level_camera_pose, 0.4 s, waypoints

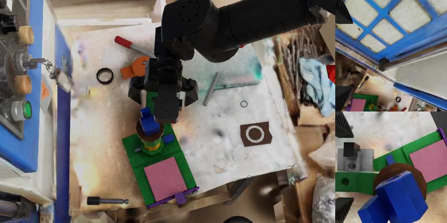R -10 944 396, -1 100 -1, -100 -1 4, 104. L -209 511 -73, -32 84 44, 81 0 59, 108. Camera 1039, 0 93 37, 100 0 0
R497736349499600499400499504104 L448628232468584544581500559108

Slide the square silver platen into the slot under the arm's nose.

R498741349500600499400500504102
